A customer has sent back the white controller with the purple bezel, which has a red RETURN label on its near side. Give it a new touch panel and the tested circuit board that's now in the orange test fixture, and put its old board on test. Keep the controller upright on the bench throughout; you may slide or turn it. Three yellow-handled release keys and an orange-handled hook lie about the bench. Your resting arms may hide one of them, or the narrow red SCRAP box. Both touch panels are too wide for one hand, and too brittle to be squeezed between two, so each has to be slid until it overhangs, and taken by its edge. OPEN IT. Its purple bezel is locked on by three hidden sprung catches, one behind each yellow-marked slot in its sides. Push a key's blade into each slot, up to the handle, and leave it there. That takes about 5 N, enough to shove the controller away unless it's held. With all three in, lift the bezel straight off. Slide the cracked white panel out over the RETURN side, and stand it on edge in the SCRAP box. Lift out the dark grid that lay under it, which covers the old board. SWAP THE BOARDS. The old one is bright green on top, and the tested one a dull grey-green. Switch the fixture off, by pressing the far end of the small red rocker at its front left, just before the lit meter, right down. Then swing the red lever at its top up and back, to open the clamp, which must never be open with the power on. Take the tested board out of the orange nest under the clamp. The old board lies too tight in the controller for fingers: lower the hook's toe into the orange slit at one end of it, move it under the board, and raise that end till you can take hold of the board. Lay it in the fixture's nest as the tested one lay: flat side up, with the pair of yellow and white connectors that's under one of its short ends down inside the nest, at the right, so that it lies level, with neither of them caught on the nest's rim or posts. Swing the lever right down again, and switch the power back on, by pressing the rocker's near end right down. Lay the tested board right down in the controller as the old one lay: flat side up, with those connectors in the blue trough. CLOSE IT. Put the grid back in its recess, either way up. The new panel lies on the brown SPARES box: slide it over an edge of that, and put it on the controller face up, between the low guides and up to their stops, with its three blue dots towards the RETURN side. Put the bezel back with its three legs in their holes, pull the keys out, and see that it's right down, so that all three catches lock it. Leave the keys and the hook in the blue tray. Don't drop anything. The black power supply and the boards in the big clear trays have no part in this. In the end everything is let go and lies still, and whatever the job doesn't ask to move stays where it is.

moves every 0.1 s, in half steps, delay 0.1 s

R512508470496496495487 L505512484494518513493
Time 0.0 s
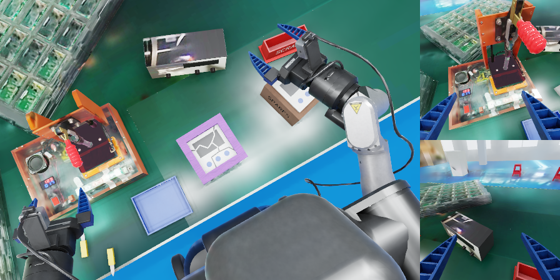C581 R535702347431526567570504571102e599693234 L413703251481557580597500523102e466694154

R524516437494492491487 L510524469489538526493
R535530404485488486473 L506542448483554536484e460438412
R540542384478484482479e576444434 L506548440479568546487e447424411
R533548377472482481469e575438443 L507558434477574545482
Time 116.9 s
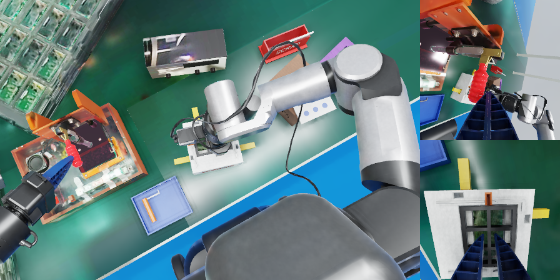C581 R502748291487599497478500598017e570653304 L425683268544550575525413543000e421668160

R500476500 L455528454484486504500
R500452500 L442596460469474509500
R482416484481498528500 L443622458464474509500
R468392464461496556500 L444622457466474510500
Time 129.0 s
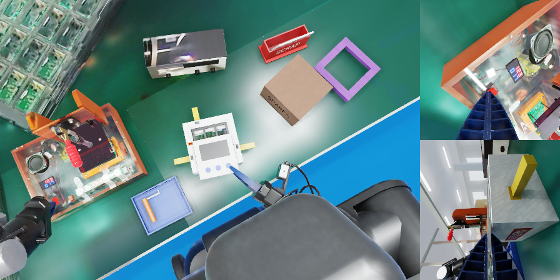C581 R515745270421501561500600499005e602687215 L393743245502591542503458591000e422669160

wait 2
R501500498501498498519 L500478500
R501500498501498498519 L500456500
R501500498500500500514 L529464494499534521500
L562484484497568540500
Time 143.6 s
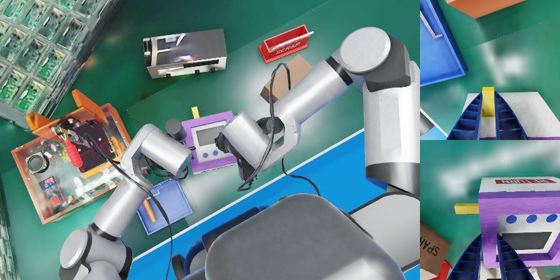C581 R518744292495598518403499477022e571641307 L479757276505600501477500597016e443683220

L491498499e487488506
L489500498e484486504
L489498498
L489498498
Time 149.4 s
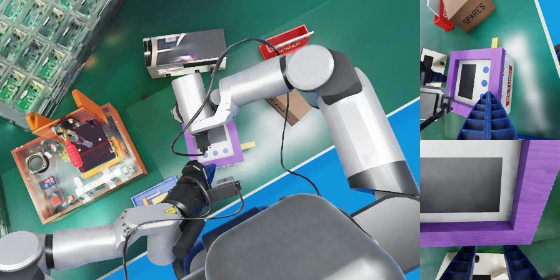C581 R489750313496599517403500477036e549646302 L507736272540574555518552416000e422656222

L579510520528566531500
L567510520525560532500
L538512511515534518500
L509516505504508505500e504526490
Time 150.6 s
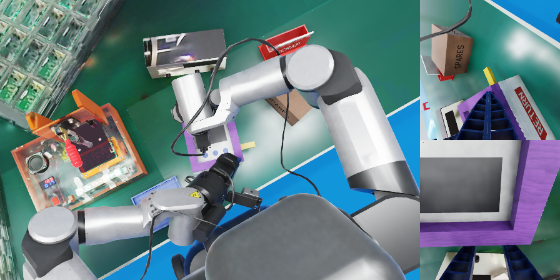C581 R489750313496599517403500477036e549646302 L522741277547572551475566429000e430662229

L494512494
L494512494
L494512494
L494512494
L494512494
L493512493
R502508501500502500493 L493512493
R501516503500502500493 L494512494
R500522500 L494512494
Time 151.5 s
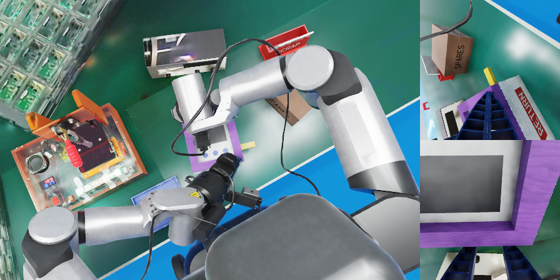C581 R489752313496598517403500478031e549647302 L522741277547572551475566429000e430663228

R501518498 L493512493
R501516498 L493512493
R500518500 L493512493
R501514498 L493512493
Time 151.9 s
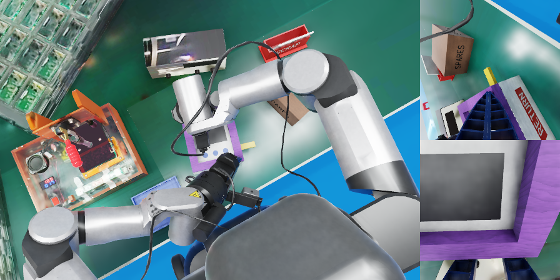C581 R489755313496598517402500478030e548649301 L522741277547572551475566429000e430663229

R501510498500500500493 L493512493
R500510500500500500493 L493512493
R503508499500500500472 L493512493
R501504498500500500475 L493512493
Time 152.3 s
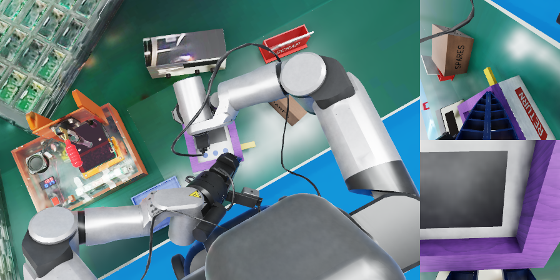C581 R489757313496598517402500478016e548650300 L522741277547572551475566429000e430663228

R501502498500500500484 L493512493
R501502498500500500484 L493512493
R501502498500500500484 L493512493
R501498498506500501490 L493512493
R501492498515500502490 L493512493
R500494504509498501490 L493512493
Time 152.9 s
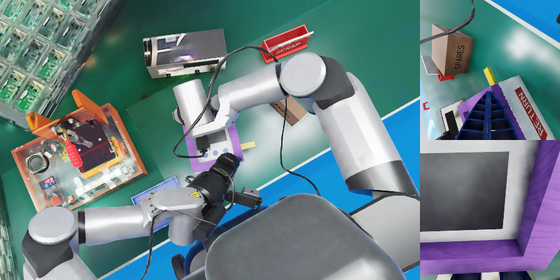C581 R489756314495597523402500479016e548650300 L522741277547572551475566429000e430663228

R498498511 L493512493
R497498517 L493512493
R497498520 L493512493
R497498517 L493512493
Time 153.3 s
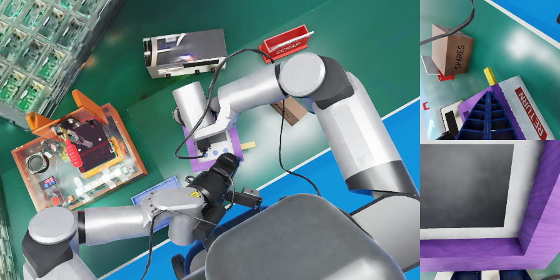C581 R489756315495597523403500477016e547650300 L522741277547572551475566429000e430663228

R495498516 L493512493
R496498514 L493512493
R497498512 L493512493
R498498508 L493512493
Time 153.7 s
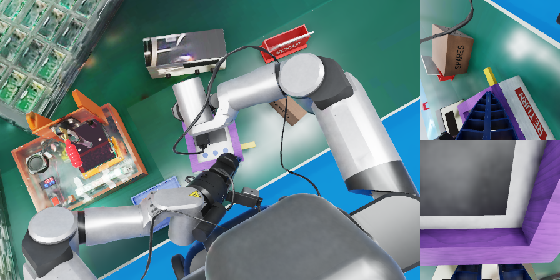C581 R489756318495597523403501477016e547650300 L522741277547572551475566429000e430663228

R496498502 L493512493
R496498500 L493512493
R497498498 L493512493
R497498498 L493512493
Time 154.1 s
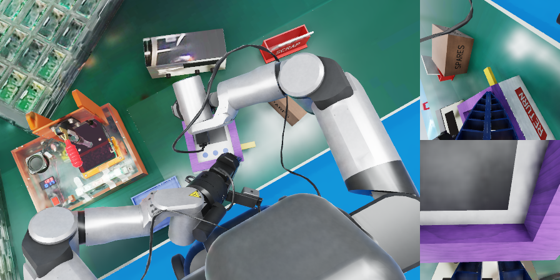C581 R488756319495597523403500478016e547650300 L522741277547572551475566429000e429662227

R497498498 L493512493
R497498498 L493512493
R497498498 L493512493
L493512493
L493512493
L493512493
L493512493
R495500520 L488482488
R491500541 L483452485
R464460539501470503490 L448444482510488476500
R438424521501438503490 L407456476522476452500
R425404492500432507490 L369484453515478467500
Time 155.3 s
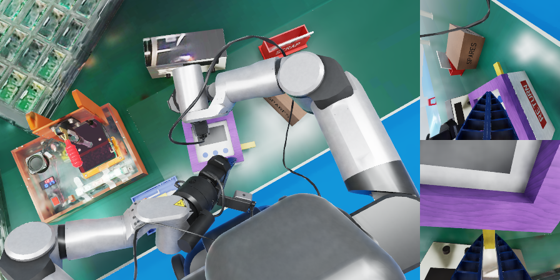C581 R481749323490597520411500455016e547646301 L511730274554559560493574433000e420659212

R428406465498434511490 L367484449515488483500
R435416437498436511490 L367480454517494499500
R441424424500438512490 L361490448514496508500
R451444404499436513490e515490507 L365490445512500515500
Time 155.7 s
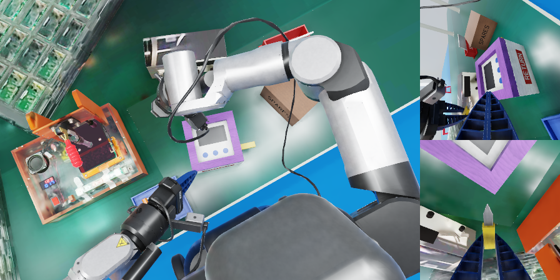C581 R467732311475596510443494418016e548638303 L485725264555548569499583444000e413658174

R459460395501438514490e514504504 L367498442512500519500
R481484435499466509490 L415500462506500513500e537494412
R492506429502466508490 L412506453500500516500
R492520401506448509490 L392506439502506524500
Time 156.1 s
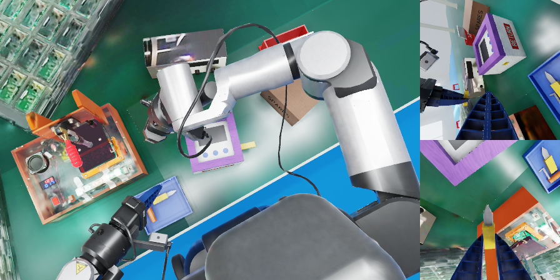C581 R461726294465594501475491403016e548639303 L464725254551550570487585449000e418652152

R502544374506444506490 L378520423487506525500
R507560380507448504490 L385528416470506522500
R517576384505452499490 L410524433462504509500
R519582388507458497490e471562471 L431520451457500497500e473456537
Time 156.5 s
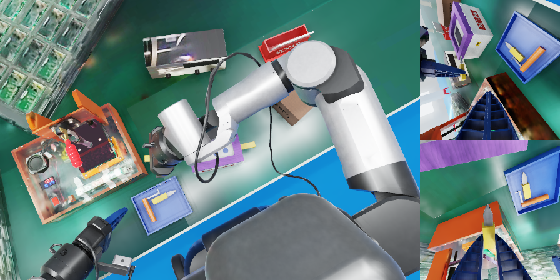C581 R461737269463592491514496401016e545645300 L442730239546568557474572435000e417641148

R520586390506462494490e466568463 L463508480476500497500e486486522
R523588390504464493490 L487500499
R519580404507470493490
R516574412505474491490
